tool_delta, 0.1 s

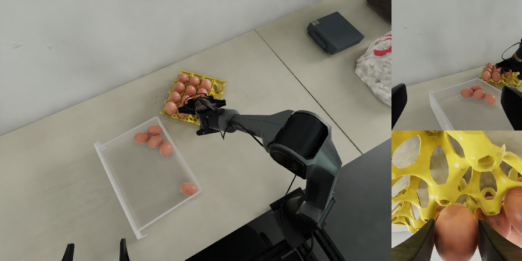R 5 688 401, -12 74 66, -98 -1 -17, 42. L -216 508 -57, -8 2 100, 99 11 8, 99. Camera 755, -1 92 39, 100 1 0

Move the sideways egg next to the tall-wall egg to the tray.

R500500500500500500495 L500500500500500500500
